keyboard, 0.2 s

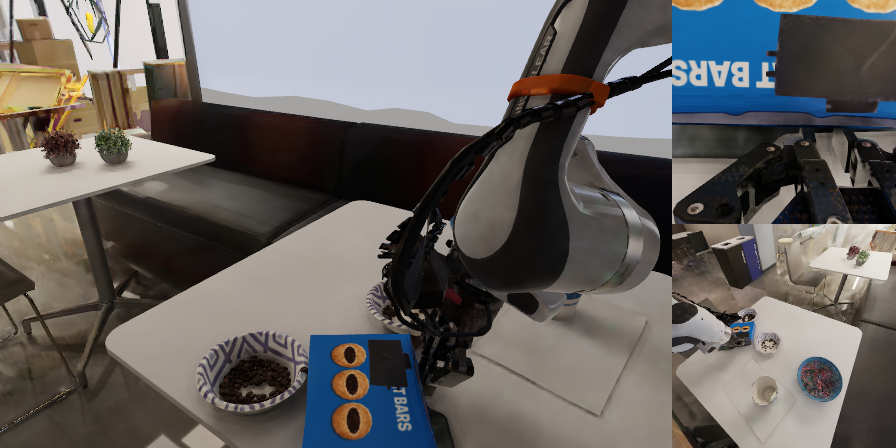R 115 423 432, -30 95 1, 1 -1 100, 20. Camera 445, 0 41 91, 100 1 0

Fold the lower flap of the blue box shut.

> d21 r8 s4 l5 x1
